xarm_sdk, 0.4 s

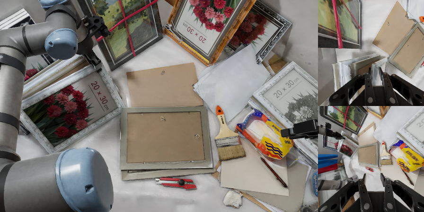R 441 -262 310, -4 66 -75, 13 -74 -66, 50. L 653 372 192, -6 -14 -99, -66 -74 15, 30. Camera 210 77 972, 38 5 -93, 13 -99 0
right.set_servo_cartesian([440.8, -262.3, 309.5, -138.8, -3.2, 7.3])
right.set_gripper_position(483)
left.set_servo_cartesian([652.7, 371.6, 191.6, 171.5, -2.7, -41.2])
left.set_gripper_position(291)

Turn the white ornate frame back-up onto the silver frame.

right.set_servo_cartesian([440.7, -262.3, 309.5, -138.8, -3.2, 7.4])
left.set_servo_cartesian([544.7, 374.3, 221.2, 173.8, -6.1, -40.8])
